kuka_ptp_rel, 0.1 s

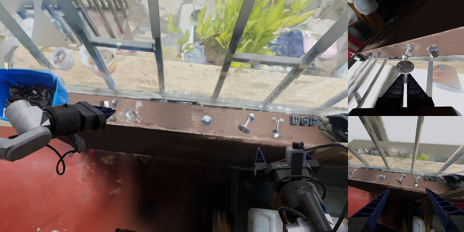R joints -17 -47 -27 -132 -60 90 -82, 436 -317 191, 78 21 -59, 28 -96 2, 103. L joints -87 94 -89 -114 -72 -27 74, 453 198 123, 43 -47 -77, 36 87 -33, 9. Camera 240 -55 1071, 25 6 -97, 22 -97 0

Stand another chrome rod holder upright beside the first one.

L: PTP_REL {A1 7.73, A2 -0.45, A3 4.37, A4 -1.79, A5 7.89, A6 7.36, A7 10.75}
L: GRIP(0.0)
